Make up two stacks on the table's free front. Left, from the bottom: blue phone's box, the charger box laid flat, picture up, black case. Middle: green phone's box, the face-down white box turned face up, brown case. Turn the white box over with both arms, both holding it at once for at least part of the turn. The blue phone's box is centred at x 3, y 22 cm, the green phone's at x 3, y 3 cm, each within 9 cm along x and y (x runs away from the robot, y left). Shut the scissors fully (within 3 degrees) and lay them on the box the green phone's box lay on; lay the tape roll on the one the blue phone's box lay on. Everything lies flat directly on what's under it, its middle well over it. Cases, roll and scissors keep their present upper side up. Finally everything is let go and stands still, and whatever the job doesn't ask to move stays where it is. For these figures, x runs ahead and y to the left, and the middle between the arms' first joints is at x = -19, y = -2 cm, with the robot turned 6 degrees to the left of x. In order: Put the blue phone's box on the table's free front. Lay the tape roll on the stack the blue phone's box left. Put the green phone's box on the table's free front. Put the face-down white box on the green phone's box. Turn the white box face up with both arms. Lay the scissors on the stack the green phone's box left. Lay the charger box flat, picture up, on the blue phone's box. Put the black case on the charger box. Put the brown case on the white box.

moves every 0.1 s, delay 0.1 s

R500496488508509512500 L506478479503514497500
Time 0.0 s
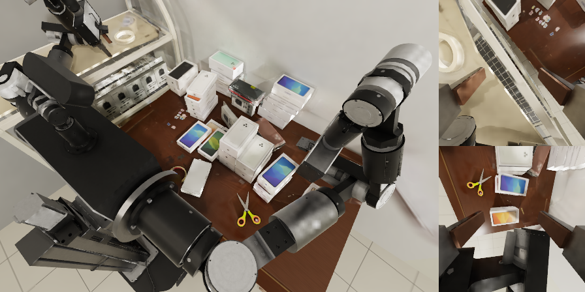C557 R563625319515596522562473574074e599623294 L379638469518596520520516403075e339630490

R500492476516517523500 L511456458507528494500
R502487470519520525500e525516421 L505449451510533493500e508440495
R501484468520520525500e520520418 L498450449512534493500e503439492
R501481464522519525500 L487454452514534494500
R499479463523518524500 L481459452516534494500
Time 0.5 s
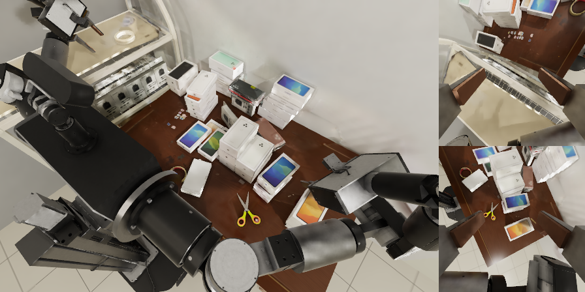C557 R562617304485581556591489540074e606632267 L380614444540590519465534413075e343607487

R498479461524517522500 L475465456518534493500
R498479460526515520500 L470469461519534492500
R497482461528513518500 L467475469520534490500
R496484461529512516500 L464479474521534490500
R496489464531510514500 L465484481520533488500
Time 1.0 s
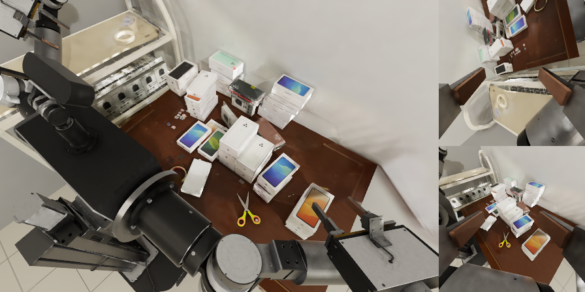C557 R561606283482536591598513514074e605647253 L363598424565575515432566468075e344587480

R496492466533509513500 L466487487520533486500e493491494
R498496470534508512500 L469491494519533484500e499500499
R500499473535507510500 L472494500518533482500
R502503477537506510500 L477497505516533481500
R505505481538506511500 L480498508514534480500
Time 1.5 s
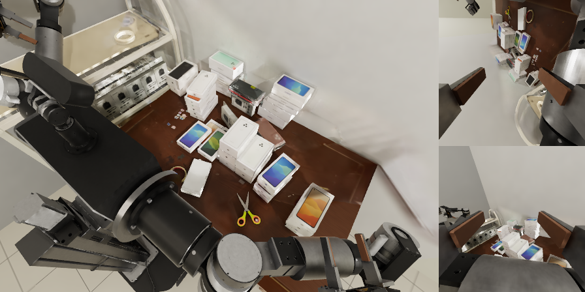C557 R560605267495470595596526513074e601655266 L347594422587549488457584534075e347585477

R507507486539505512500 L485500510512535479500
R509509489540503512500 L488502512510536478500
R511512493540502514500 L493505514507536477500e544515493
R512513496540501515500 L496507515505536477500e546515489
R513515501540499516500e479471564 L500509516503537478500
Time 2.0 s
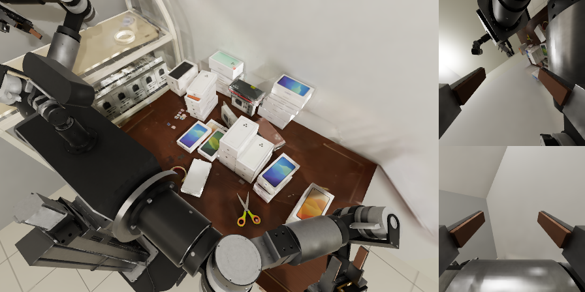C557 R566610262515414550589534531074e594652294 L341595429576518437526579555075e368590472

R512516504541498516500e475464563 L502511516503537478500
R511518509540496517500 L506515515502537478500
R510519513539495517500 L508518515501538478500
R507520517537494517500 L512521514501537478500
R505520520537493517500e463442540 L515523513502536478500
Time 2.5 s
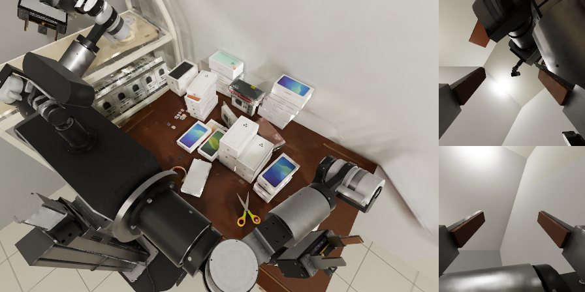C557 R572620267544412484575527560074e581629321 L345604437520500402583553517075e394594457

R501520522535494517500e462439532 L518527511503536478500
R498520525534494516500 L521530509503535478500e543507452
R496521525533495516500 L526532506504533478500e539505449
R493522525531496517500 L530534505504532477500
R490523525529498517500e478449497 L534536502505530476500
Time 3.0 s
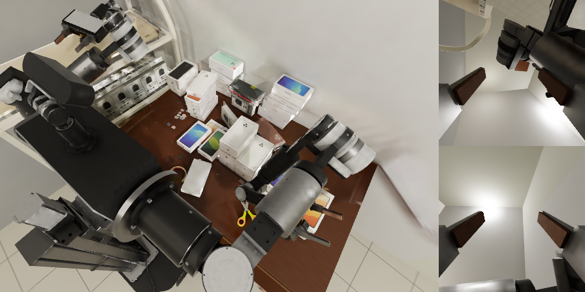C557 R570632279570454445564504577074e566600330 L357621442458512410590515460075e410589434

R487524526528499518500e480451493 L538536499505529474500
R484525527527500518500 L544536496505528471500e470440474
R482527527526501519500 L547537495506526473500e475456479
R480529529524503520500 L551535492506524473500
R478530530523504522500e502473479 L555535490505523472500
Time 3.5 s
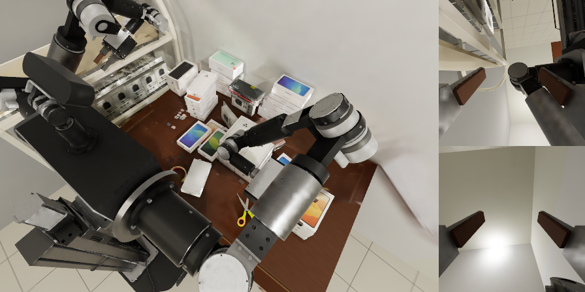C557 R561648294575512435566489574074e562581324 L381643440435549442558483421075e400562419

R476530533524505523500e504475477 L558534489505521472500e483477485
R475528537524506522500 L561532487506520473500e483479488
R473526542524506523500 L563528487506519473500
R472524546524507523500 L565525487506519474500
R475518551524508523500e512485470 L566521488507518475500
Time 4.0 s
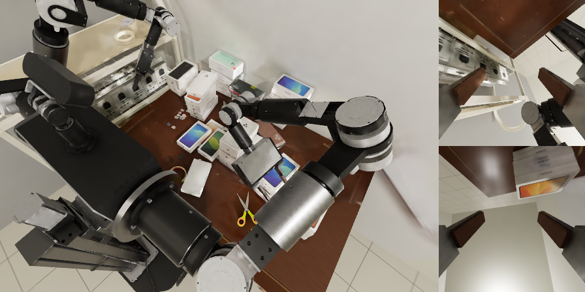C557 R547664315550568447579490561074e569573311 L415660434454584472512474404075e394552410

R477513556525509523500e510481467 L566518489507517475500e488489497
R483502562527510521500 L564514492508516476500e488490501
R487496565528511520500 L563510493508515477500
R496487566528512519500e513489462 L560505496508514479500
R503480567528512518500e508485461 L558502499509513480500e496497501
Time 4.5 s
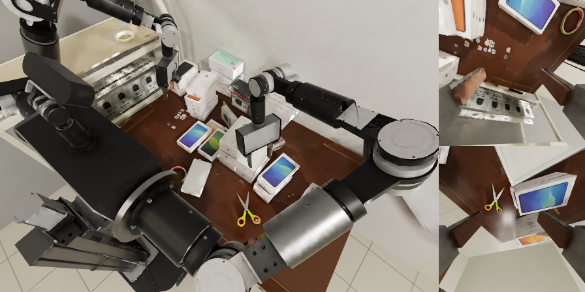C557 R537665350507599486591499542074e577569296 L450668430491599494475492404075e391548407

R506486538516507508500 L532500499506507489500e495498508
R503496507503502501500 L506500498
hold
hold
hold
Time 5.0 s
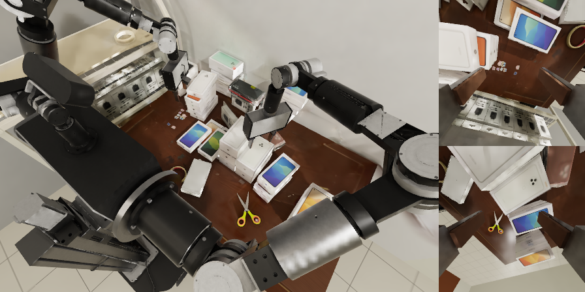C557 R539662359500600500593500536074e579566288 L458668430500600500468500405075e388548412

L499501499493495497500
L499503498486491493500
L495508494479486492500e471505565
L491512490475482493500e466512577
L489517486472481495500
L487521483471480496500
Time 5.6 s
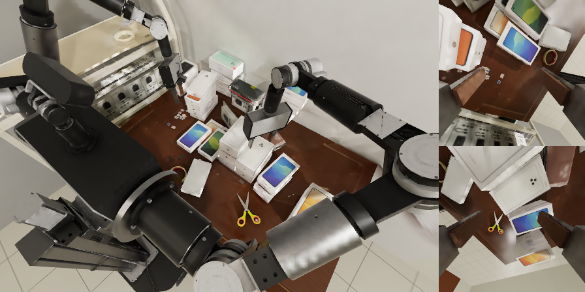C557 R539662359500600500593500536074e579566288 L455673425518592464493464407075e377554438

L489527482471479498500
L491532481471479500500
L495541480472479503500
L499547479472479504500
L504549481476481505500
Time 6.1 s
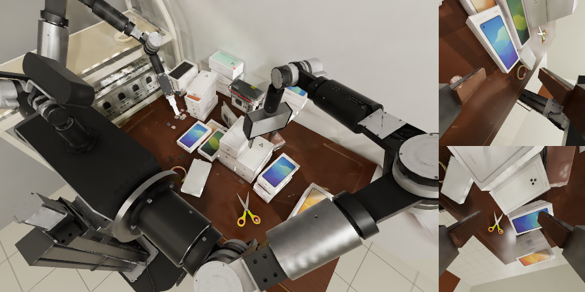C557 R539662359500600500593500536074e579566288 L452692415539564433526423442075e368579468

L507549483480483506500
L507538487486488505500
L504527490491492504500
L503514495496496502500
L500504499
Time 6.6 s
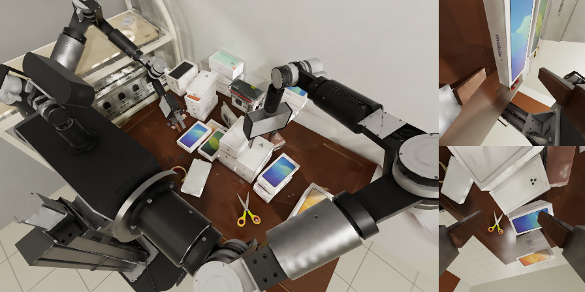C557 R539662359500600500593500536074e579566288 L455709409548551429542415467075e369605481

hold
hold
L508509493
L517518485
L516515484
L513510488
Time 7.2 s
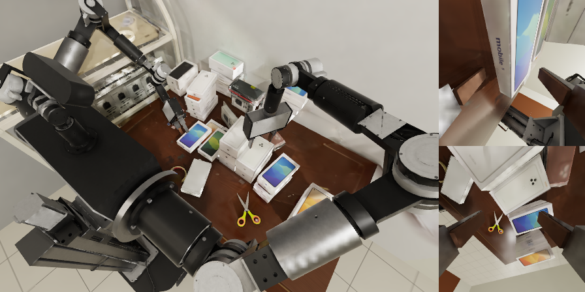C557 R539662359500600500593500536074e579566288 L460714404548551429542415467075e374610480

L512507490
L512506490
L507502494500500500483
L502499498500500500483
L500496500500500500480
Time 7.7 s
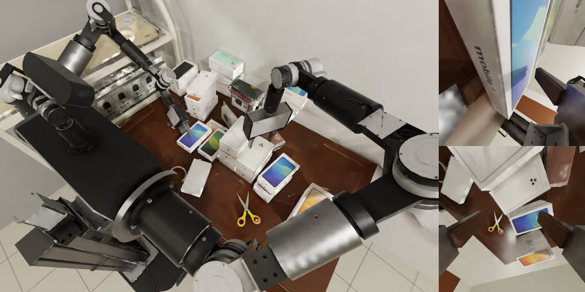C557 R539662359500600500593500536074e579566288 L465716401548551429541415467060e379613478

L499494500500500500485
L499490500499500500481
L500486500499500500485
L501483500500499500460
L501482500501500500464
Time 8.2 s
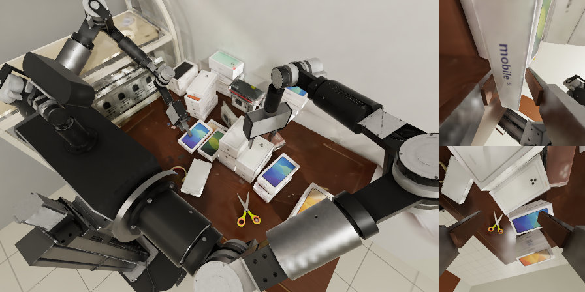C557 R539661359500600500593500536074e579566288 L465710401549551429541415468033e377608478

L499484502500500500469
L496486504500500500472
L493484506500500500472
L491481508500500500472
L495488506
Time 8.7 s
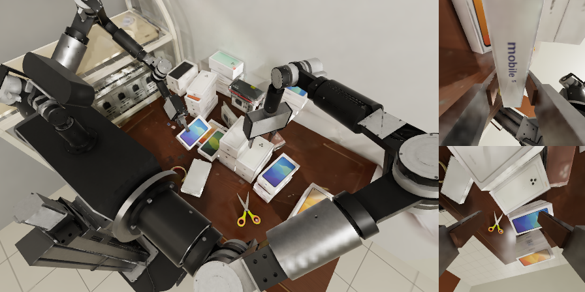C557 R539661359500600500593500536074e579566288 L462702403548551429542415467029e374601477

L499497502
hold
hold
L482499498503503503490
L465497496506505506490
L449499497510507508490
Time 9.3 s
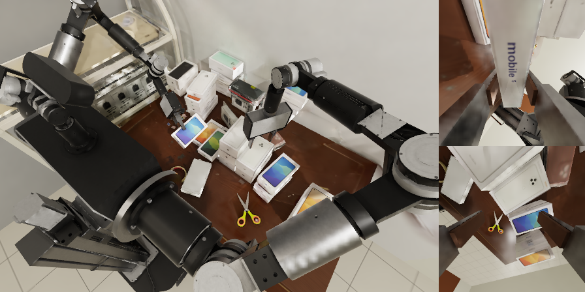C557 R539662359500600500593500536074e579566288 L454701402543556429544419462029e373591474

L437502498512509509490
L433502502512511510490
L432503504512513510490
L442502505509515510505
L452501505507517510500
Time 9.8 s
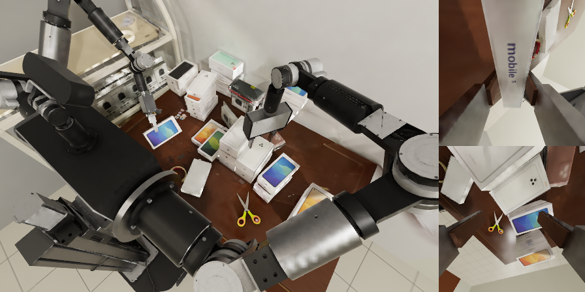C557 R539661359500600500593500536074e579566288 L419702403515575436546437437029e375571460

L475514503504510505509e531494471
L495527502502502501500e523516498
L499523500
L499516499
L498514502500500500514
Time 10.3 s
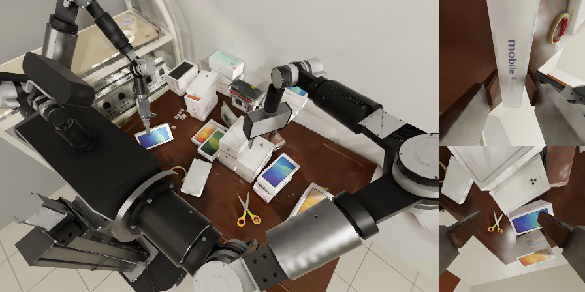C557 R539661359500600500593500536074e579566288 L413711403506578438542441431030e385571453

L496513505500500501507
L497514504500500500511
L499515501500500500510
L499512501500500500515
L498510503500500500511
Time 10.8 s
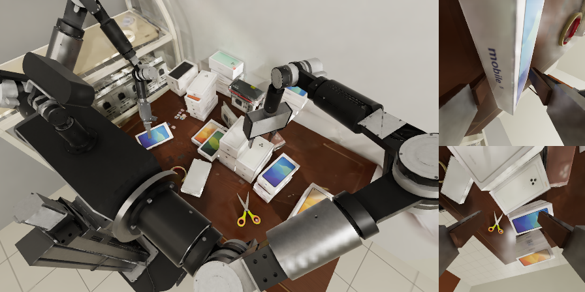C557 R539661359500600500593500536074e579566288 L412718405506578438543442431056e387576456

L495505507
L493501511
L493500512
L493500512
L494488511500501500500
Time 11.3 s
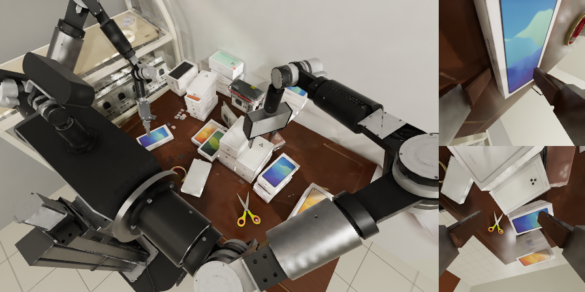C557 R539661359500600500593500536074e579566288 L409719410506578438543442431060e385576457

L494476511500502499500e492478488
L500468507499513497500e498475480
L506464502499523495500
L514466493499529491491
L519468486498533487491
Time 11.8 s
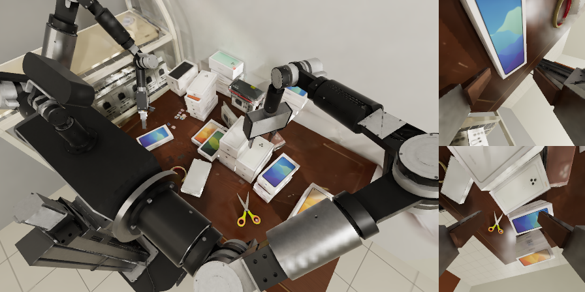C557 R539661359500600500593500536074e579566288 L410703411492576436515437423055e384568451

L525478477498533483491
L531487469499531481494
L533496462500530479492
L534503458501529477493e514506494
L533509455502528477492e518509492
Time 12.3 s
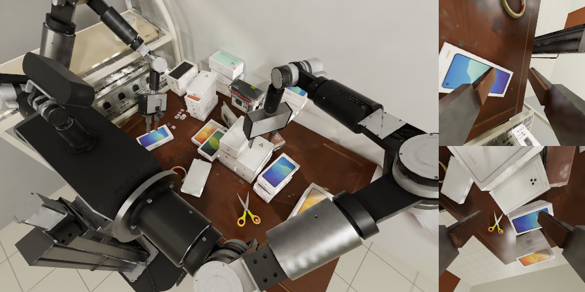C557 R539661359500600500593500536074e579566288 L426697394486581443448445435043e391566442

L532513453502529477493
L527517455504529478492
L524518456505529479494
L518517459506531481495
L513517463506532482500
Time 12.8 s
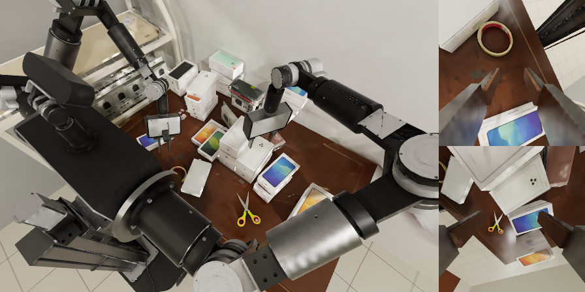C557 R539661359500600500593500536074e579566288 L441706370493590456405480475032e403570431

L506514471505532486500e519508476
L500511477505531489500e515510485
L499507483503523492500
L498505489502516495500
L499503494501508497500
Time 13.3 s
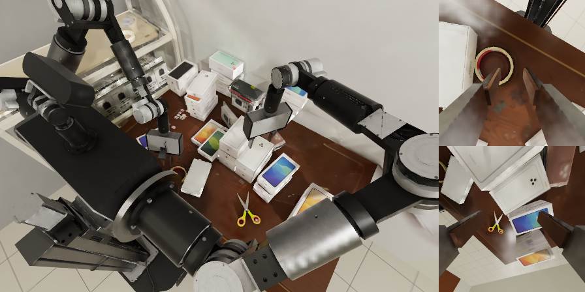C557 R539661359500600500593500536074e579566288 L443711359492594467402500522031e411573422

L500501498
hold
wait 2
R495498501499491501500 L499512499
R489497501498482501500 L499525498
R483496502498473500500e484489511 L498527497
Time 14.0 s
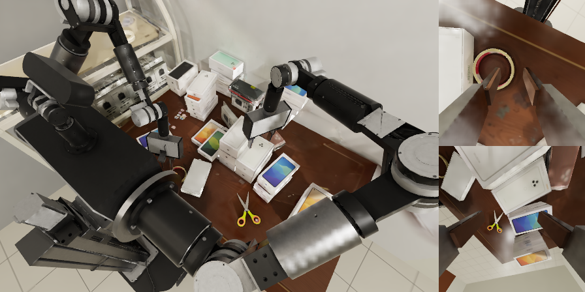C557 R537661359499600498587502548074e577566290 L443716358493594467403501523031e414579424

R479495503498467500500e478484514 L499523498
R479495507498465499500 L499518499
R477497510499465499500 L499514499
R476498513500465498500e475488519 L499507500500500501469
R476499514500464497500e468483517 L499502500500500501469
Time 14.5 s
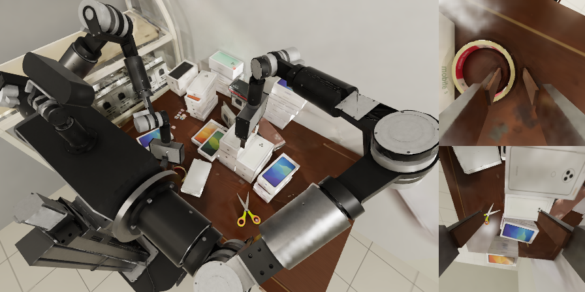C557 R524659364503600496539502592074e569563299 L442725358492594467403500523010e417591430

R478500515501465495500 L500500500500501500490
R477502517502465495500 L500500500500501500495e499509510
R477504518503465494500e471489515 L501500499500500500495e499510512
R477505518503465493500e466484511 L500500499499500500495
R478506517503465491500 L500487500
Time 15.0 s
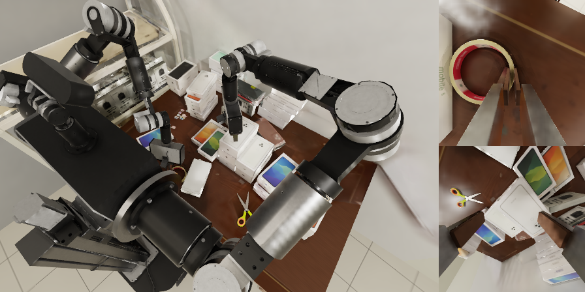C557 R513660373514599506472498596074e554558308 L442725358492594467403500524006e417590431

R477509517504466491500 L500474501
R477512517504466490500e470491510 L501473501
R478514516504466489500e465489509 L501477502
R480516514504467487500 L499480517498500500495
R479518514503467486500 L498483532495499501495
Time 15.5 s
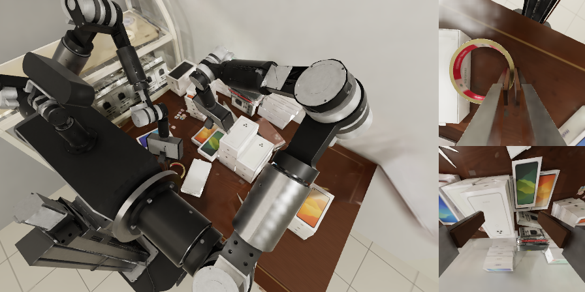C557 R501667382523594526420503560074e538554315 L442712361492593465403500524006e410580432

R480522512502467485500 L495483546495499503495
R481525510502468484500e459498513 L492482558497500503495
R482528507501469482500e453500515 L491483563500501502495
R484529506501470481500 L490486565503501502495
R483534503499470480500 L489488566504500501495e467486519
